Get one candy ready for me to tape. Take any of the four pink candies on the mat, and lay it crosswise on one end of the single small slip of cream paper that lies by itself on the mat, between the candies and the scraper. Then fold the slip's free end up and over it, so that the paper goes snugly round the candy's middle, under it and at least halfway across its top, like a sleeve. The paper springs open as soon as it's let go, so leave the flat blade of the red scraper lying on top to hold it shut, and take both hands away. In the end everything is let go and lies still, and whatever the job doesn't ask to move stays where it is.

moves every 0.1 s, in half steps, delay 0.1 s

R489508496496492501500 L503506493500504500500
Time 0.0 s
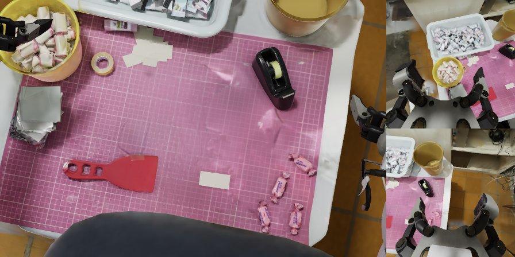C580 R578706299509561579599499490121e559699179 L432697338536558573589503454121e420694220

R478518491494486501500 L506512485498508500500
R459536480488472500489 L508528471496514501488
R439554471480458499489 L510538458496520503488
R421568461475446494483 L512552444494524503480e450488451
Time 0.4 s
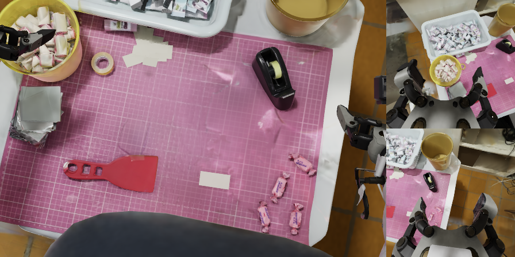C580 R571711296496565576600500506115e562698178 L435700334542559569584503446114e418694217

R410576457472438492488 L517558437494528503486e435480447
R400586453470432488481 L519570426493534505477
R397590451469428484487e568484534 L520572422492536503484
R393590450473426480481e564482549 L520570422492536503476e441470460
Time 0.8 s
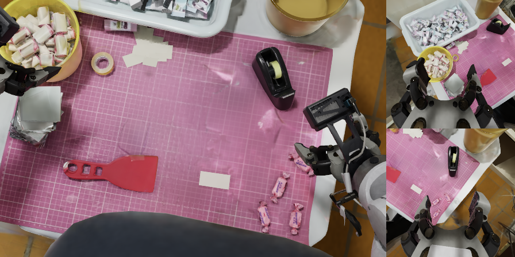C580 R551727287469579552586500551093e570696179 L439711321555561557570503429088e408691208

R399590449476424473487 L520570422493536505484e434466468
R398584453480428473482 L518572420491536507478
R401578459484432474487e508494580 L519566426493532505486
R410566465488442477485e506490576 L515554439495528505483e422450496
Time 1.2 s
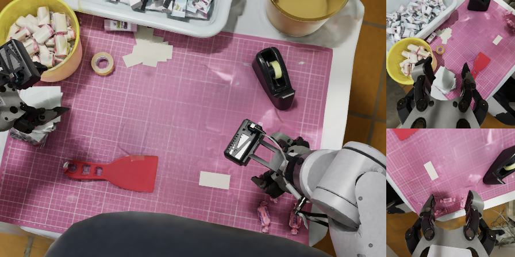C580 R530744277466592520549499587071e576695191 L444724306566565539550502413061e397685202

R428558468491448479491 L511552442495526507489e430452505
R450540479496464484492 L508538458497518505490
R462526488498478490500e500490542 L506528471496512503495
R483512495499488494500e512488528 L504512487498506500500e479482507
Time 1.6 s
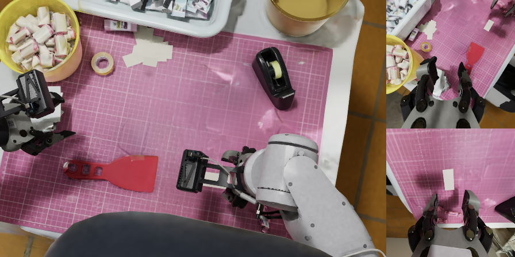C580 R517754271473596505519500598057e575694202 L446732296569567527536501407045e386677203

R502504500499496496500 L501506494e481484507
R504502501 L499504494
L499504496
hold
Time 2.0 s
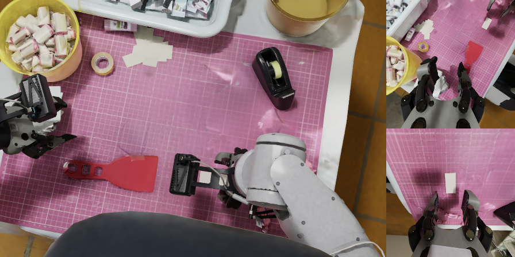C580 R516755271475597504516500599056e576693205 L446733295570567525534500406044e384676203

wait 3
R500508500501498504493
R500516500501498506493
R504526499501498506488e528486510
R504530497501498506491e532482513
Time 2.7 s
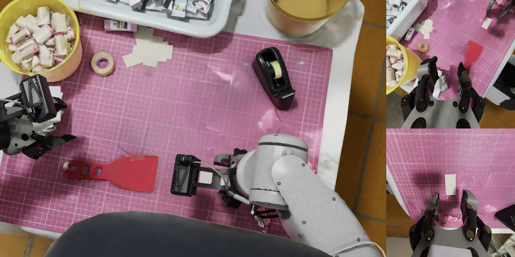C580 R515757271472596504515500599049e577692205 L446733295570567525534500406044e384676203

R512528500500498500495
R508522501
R502514500
R498508500e512490512
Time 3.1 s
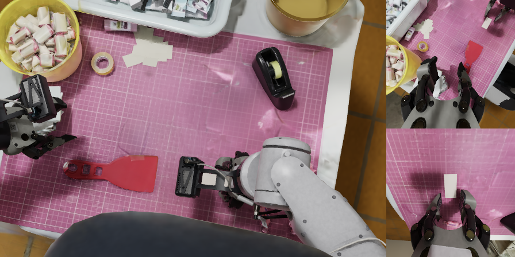C580 R516762271470595504514500599042e580690206 L446733295569567525534500406044e384676203

R496506501e515488516
R504506501
R506506499
R506506499
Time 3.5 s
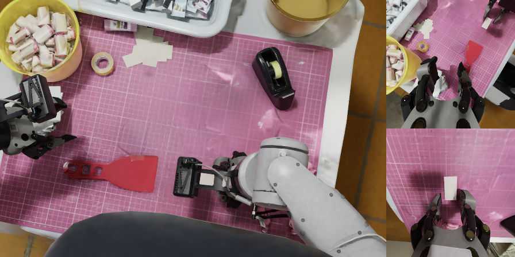C580 R515763271470595504514500599042e582689208 L446733295569567525534500406044e384676203

R506506499
R506506499
R506506499
R506506499
R506506499
R506506499
R506506497
R506506497
R506506499
R506506499
R506506497
R504504499 L501506494499504504500
R504502499 L500512486497510509500
R504502499500500498494 L502522471496520517500e460466530
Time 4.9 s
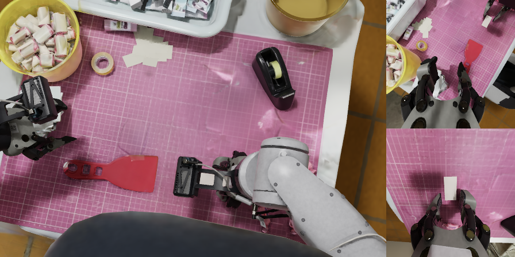C580 R515763271469595504514500599042e582689208 L446735294569569523532500405044e383675204

R504502499500500498494 L502530463495526521500e452458542
R502502500500500500479e512490510 L505536451494532525506
R502502500500500500482e512490512 L505540451496532527506
R506504499500500498489 L507534454498532525507e476474544
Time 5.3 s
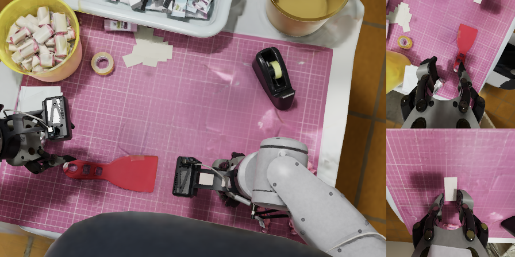C580 R515763271469595504514500599029e582688209 L446742285559580509514500401047e377669211

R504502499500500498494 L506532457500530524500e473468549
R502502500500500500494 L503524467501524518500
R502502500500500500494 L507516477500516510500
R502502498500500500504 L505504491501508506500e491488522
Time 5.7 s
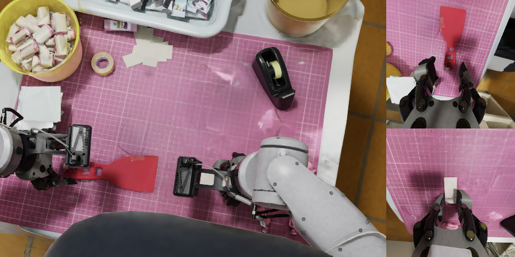C580 R515763271470595504514500599026e583688210 L446749277547588498496500400052e373665217

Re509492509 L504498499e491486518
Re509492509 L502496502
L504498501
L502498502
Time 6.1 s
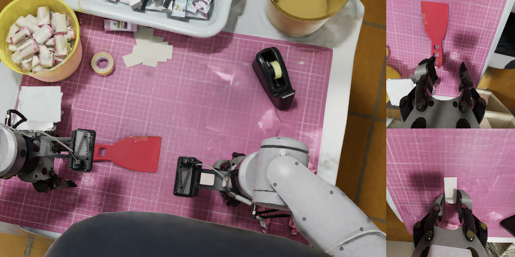C580 R515763271470595504514500599026e584687210 L446749276545589497494500400052e372664220

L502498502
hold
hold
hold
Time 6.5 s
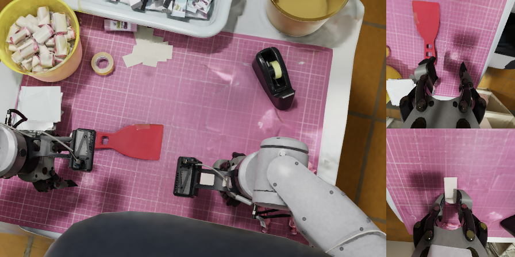C580 R515763271470595504514500599026e584687210 L447749276545589497494500400052e373664220

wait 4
L508502511501500506500
L515506522500500514500
L526508537501500520500e523520555
L529512546501500522500e529522568
L524514549503502518500
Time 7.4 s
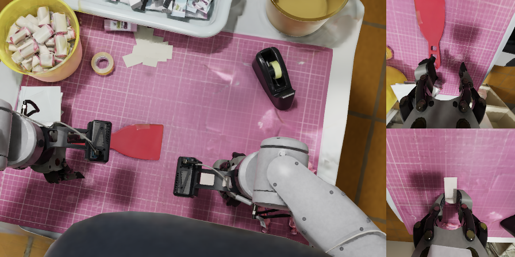C580 R515763271470595504514500599026e584687210 L450751281535594498494500400052e377668226

L524518549502500514500
L516524540500498510500
Re510490511 L515526532499500506500e519502546
Re510490511 L502532516e506490538
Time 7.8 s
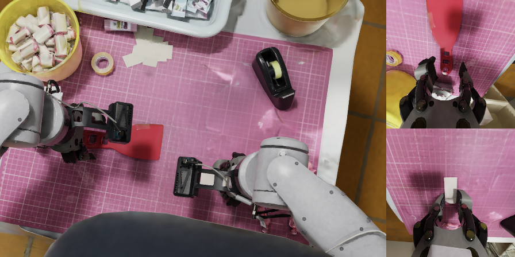C580 R515763271470595504514500599026e584687211 L454755290526597498494500400052e384674235

L495534507
L494532499
L498522498
L498512498500500500460e496490511
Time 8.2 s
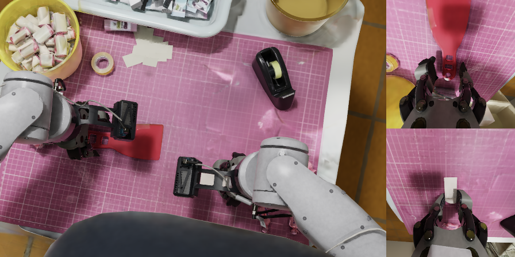C580 R515763271470595504514500599026e585686212 L454761292525597498494500400052e385673239

L498506498500498500460e494488511
L494502499500500502460
L496502499500500502464
L496502501500500500464
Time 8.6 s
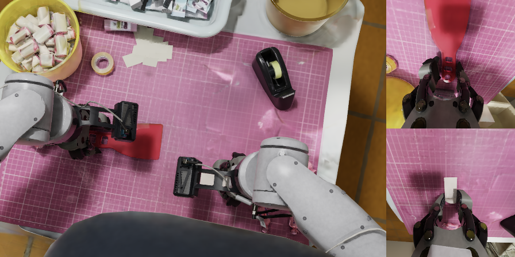C580 R515763271470595504514500599026e585686212 L454762292525597499494500400037e385672241

L496502501500500500464
L496502499
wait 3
R502500500 L505498493
R502496500 L512496486
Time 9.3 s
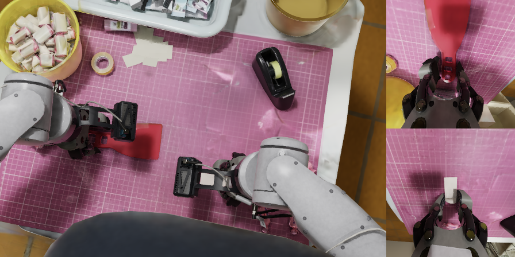C580 R515763271470595504514500599026e585686212 L454762292525597499494500400037e385672241

R502492498 L528490473
R500486500 L542486467e501498506
R494480501502500510500 L547488464500504498490e503500508
R492476503503500518500 L540490468
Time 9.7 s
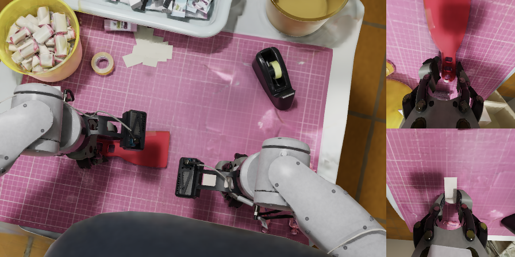C580 R516762271470595504514500599026e586685211 L459761286524597499494500400037e385673240

R496474503504500526500 L544496467
R494472501505500532500 L547500462499504496490
R500478500504502526500 L545506461
R502484500503502520500e529480492 L543508465
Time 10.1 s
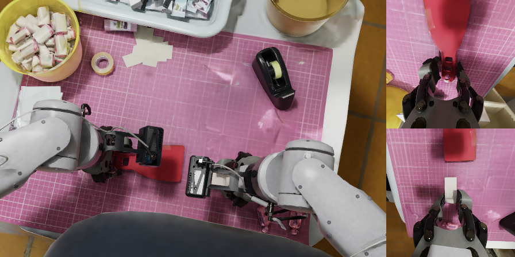C580 R515758271453588506514500599026e591683208 L466761280524597499492501400036e387675240

R498490500502500512500e523482503 L534506473
R500494502 L527502480
R496494503 L516500487
R496496501 L511500490
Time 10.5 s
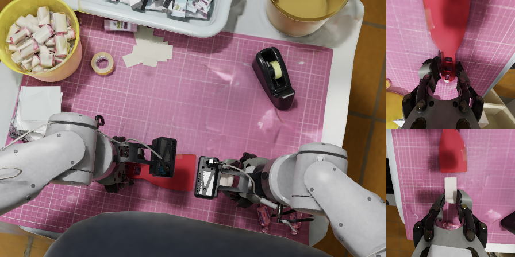C580 R515757271448585507514500599026e594681207 L471762276524597499492501400036e389677239

R496496501 L505500493
R494496501 L505500493
R496496503 L505500493
R496496501 L503500495
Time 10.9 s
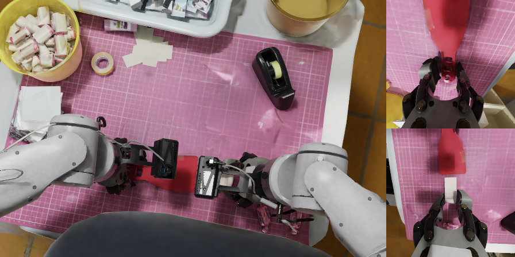C580 R515756271447585507514500599026e594681207 L472762276525597499492501400036e390677238

hold
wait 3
R500500500501500506500 L506498499498502502490
R500502500502502512500 L512496498
R506510499502504510500 L519494503501504506490
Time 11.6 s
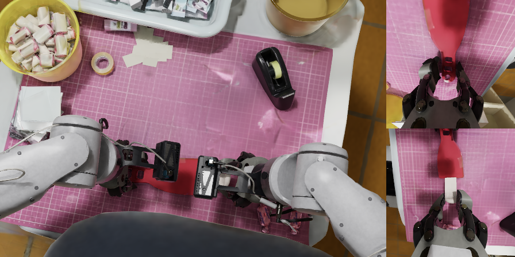C580 R514755271444582508514500599026e594681207 L473762274524597497491499400036e391678239

R508514499501502506500 L522490509503504510490
R506516499e507494505 L526486508503504508490
R506518499e505492509 L524488509503504506490
R506518501500500500500 L516492510
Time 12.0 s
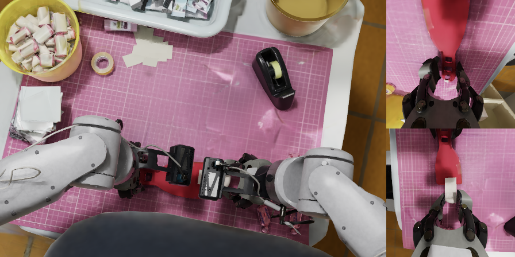C580 R514758271440580509515500599026e595681206 L477761273518598497488499401036e395680240

R506518501 L507494509
R504516499 L500496510
R500512498 L500496510
R498508498498500500516 L500496510
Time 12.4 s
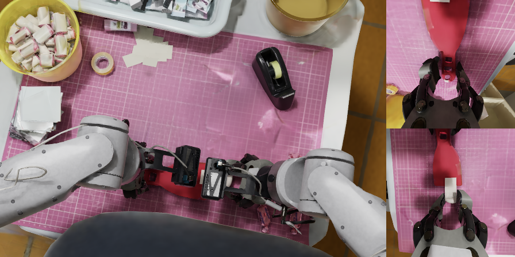C580 R515760272440579510516499599026e595680206 L478760273518598497487499401036e397681241

R500504498498500500516 L500496510e498492516
R500502498500500500511e507490509 L499498508e496490517
Re508488511 L497500505
R510492497500502498500
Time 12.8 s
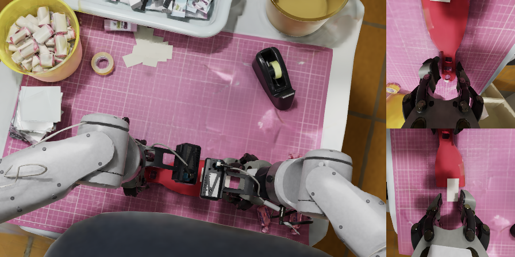C580 R514761271440579510516500599041e596680207 L478760274518598498487500401036e397680243

R513480492500506498500
R520476485500512498500
R523476478499516496500
R526486474497526492500
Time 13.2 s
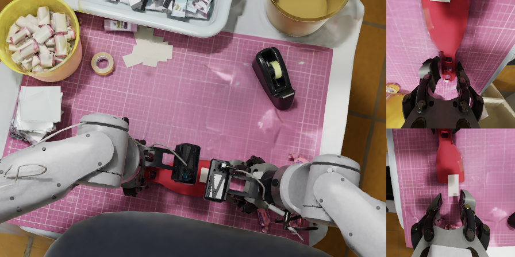C580 R517757270442580513522500598041e599678204 L478760274517598498487500401036e396680243

R526492474497534490500 Le498492514
R530498469494548487500 Le498492514
R531498465490558485500
R528498459486566486500
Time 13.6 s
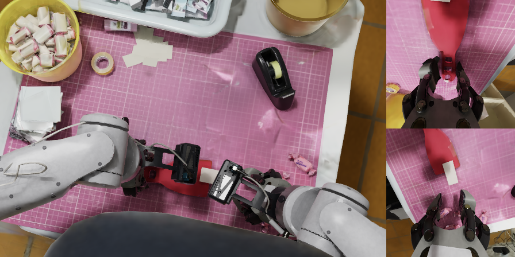C580 R524756266456586527551499586041e602676195 L478760274517598498487500401036e396679245

R528498461484572486500
R524496460480572489500
R519496465480570491500
R512496472483562495500e465532483
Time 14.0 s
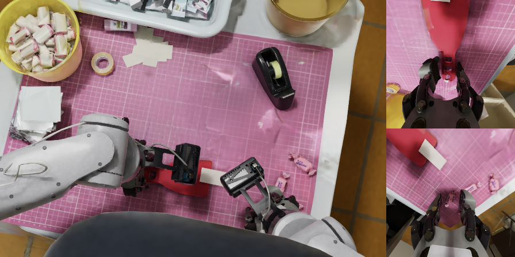C580 R532755258483593532588499548041e600679189 L478760274517598498487500401036e396679245

R509498476486556498500e465530485
R504498483488540500500 Le500492512
R500498488492524501500 Le498492514
R497498496498512500500
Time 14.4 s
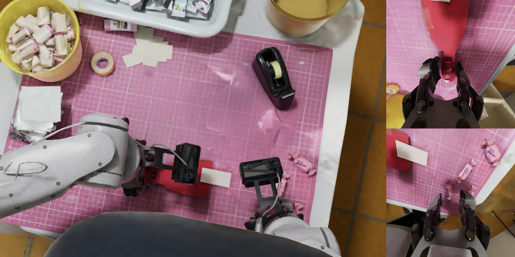C580 R535755254496597526599500514041e595684187 L478760274518598498487500401036e396678246

R496500499
R494500499
R496500499
hold
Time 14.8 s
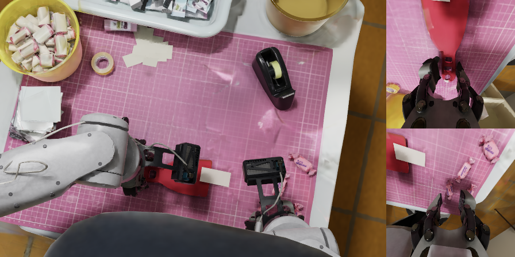C580 R535755254497597525599500511041e594684187 L478760274517598498487500401036e396678246

hold
hold
hold
hold
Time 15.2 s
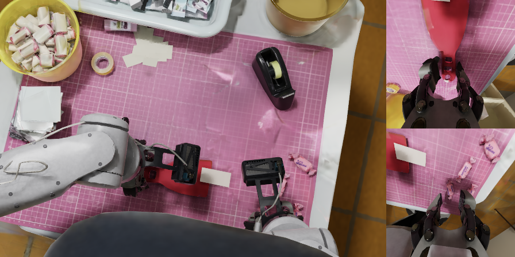C580 R534755254497597525599500511041e594684187 L478760274517598498487500401036e395678246

hold
R500510498500500500496
R497520496
R499530492498500500492
R497534490498502500494
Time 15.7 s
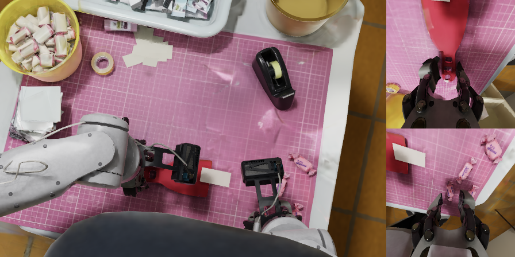C580 R534757254497597526599500511037e594685186 L478760274517598498487500401036e395678246

R499528492e479514479
R499520494e479514479
R499514496
R502510498
